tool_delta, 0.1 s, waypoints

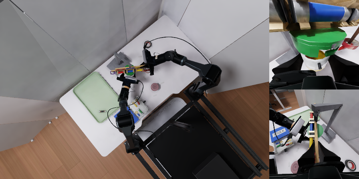R 50 1051 307, -74 67 -11, -14 1 99, 8. L -37 1168 295, 20 30 93, 98 0 -21, 71. Camera 1284, 0 99 14, 100 0 0

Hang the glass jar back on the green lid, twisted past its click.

R501498496500501499492 L502501500500501500459
